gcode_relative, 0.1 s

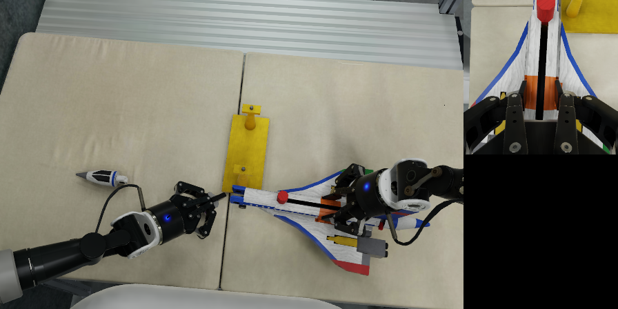R 359 -202 120, 2 46 -89, 100 -3 1, 37. L 379 20 72, 56 -73 -40, -82 -54 -16, 0. Camera 98 -28 962, 39 3 -92, 8 -100 0

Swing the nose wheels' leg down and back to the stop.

T1 G91 G1 X0.0 Y0.0 Z0.0 A0.0 B0.0 C0.0 S0.0
T2 G91 G1 X0.0 Y-2.5 Z0.6 A-2.1 B1.0 C3.4 S0.0
